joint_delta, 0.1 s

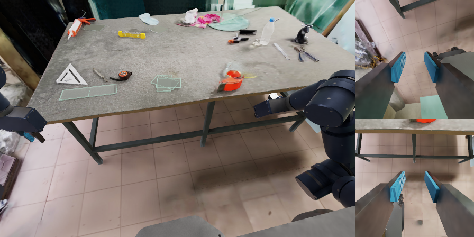R joints 133 -76 63 118 22 -123 -144, 501 -420 181, 48 0 -88, 0 -100 0, 34. L joints -138 -83 116 -79 -25 120 -10, 584 430 146, 1 4 -100, -27 -96 -4, 33. Torso joints 553. Base. Head -11 52. Camera 152 -17 681, 61 -12 -78, -20 -98 0

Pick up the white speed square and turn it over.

R500500500500500500500498 L500500500500500500500501 B510501500
